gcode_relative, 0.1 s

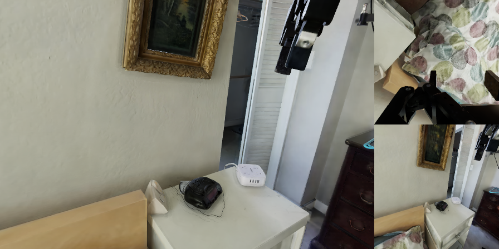R 471 199 493, 12 23 -97, -28 94 19, 66. Camera 446 531 517, 43 -84 -34, -88 -47 4

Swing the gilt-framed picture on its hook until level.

G91 G1 X11.7 Y-4.8 Z1.3 A-0.9 B-3.0 C-2.5 S25.3
